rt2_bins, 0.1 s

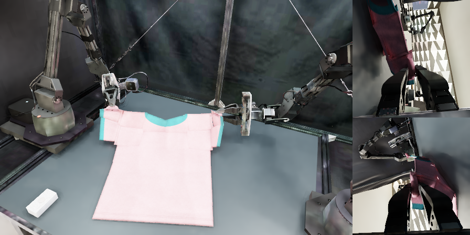R 241 -57 101, -33 94 -9, -23 -17 -96, 11. L 112 295 104, -69 -72 -8, -9 -3 100, 11. Camera -472 -222 588, 74 34 -57, 43 -90 2

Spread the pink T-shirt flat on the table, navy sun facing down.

0 129 129 127 127 130 127 255 130 129 127 128 129 128 255
